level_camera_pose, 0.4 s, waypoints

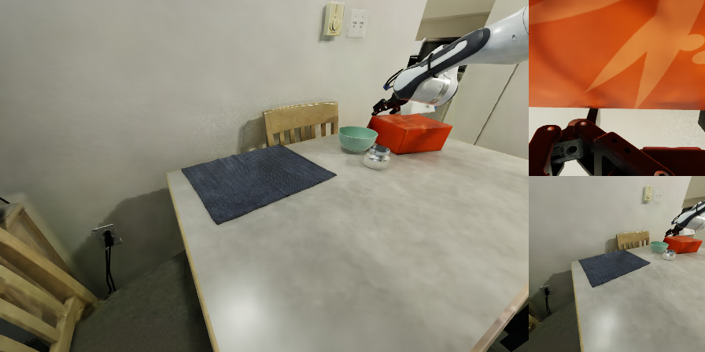R 540 266 981, -15 76 64, -98 -1 -21, 88. Camera 363, 0 52 86, 100 1 0
R635567495485576564402499479088

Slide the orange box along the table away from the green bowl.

R639567482484581556404501473088
